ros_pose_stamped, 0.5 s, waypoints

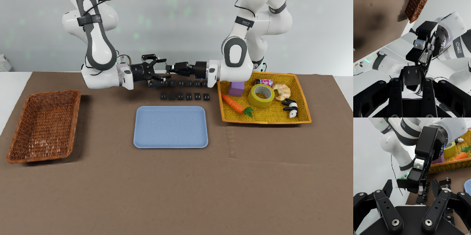R 268 -54 171, -34 93 -12, 86 26 -43, 75. L 271 -48 172, -15 -98 -9, 50 -15 85, 29. Camera 1033 -45 868, -58 3 -81, 2 100 2
right_pose: {position: {x: 0.2681, y: -0.0543, z: 0.1706}, orientation: {x: -0.555, y: -0.502, z: -0.250, w: 0.614}}
right_gripper: {position: 0.0753}
left_pose: {position: {x: 0.2709, y: -0.0477, z: 0.1718}, orientation: {x: 0.724, y: 0.141, z: -0.230, w: 0.635}}
left_gripper: {position: 0.0288}

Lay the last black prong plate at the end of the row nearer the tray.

right_pose: {position: {x: 0.2695, y: -0.0535, z: 0.1718}, orientation: {x: -0.554, y: -0.503, z: -0.251, w: 0.614}}
right_gripper: {position: 0.0356}
left_pose: {position: {x: 0.2710, y: -0.0477, z: 0.1718}, orientation: {x: 0.724, y: 0.141, z: -0.230, w: 0.635}}
left_gripper: {position: 0.0000}
